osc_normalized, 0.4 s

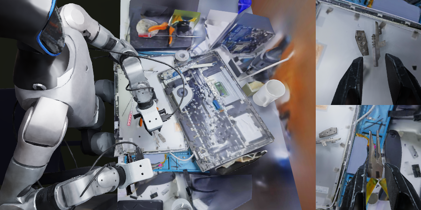R 188 -232 74, 61 14 -78, 21 -98 -1, 19. L 219 -107 34, 21 -61 -76, -95 -32 0, 23. Camera 222 -244 712, 2 32 -95, 100 -5 0

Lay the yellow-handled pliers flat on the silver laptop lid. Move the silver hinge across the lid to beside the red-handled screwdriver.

[0.000, 0.000, 0.000, 0.000, 0.000, 0.000, 1.00, 0.086, -0.075, -0.026, 0.002, -0.004, 0.061, -0.30]
